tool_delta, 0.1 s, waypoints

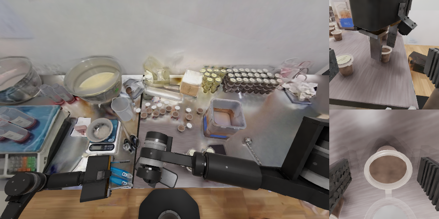R -19 595 50, 5 99 10, -91 0 41, 63. L -146 542 37, 98 18 11, 12 0 -99, 80. Camera 631, 1 85 52, 100 -1 0

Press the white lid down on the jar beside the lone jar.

R495500483500509498501 L499500500500500500500
